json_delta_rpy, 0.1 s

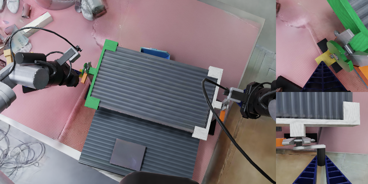R 469 -307 182, 32 30 -90, 95 -14 29, 19. L 512 303 128, 45 -36 -81, -63 -78 0, 0. Camera 137 17 1105, 31 4 -95, 13 -99 0

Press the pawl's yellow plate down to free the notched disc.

{"right": {"position": {"x": -2.9, "y": 0.5, "z": 5.9}, "grip": 0.00}}
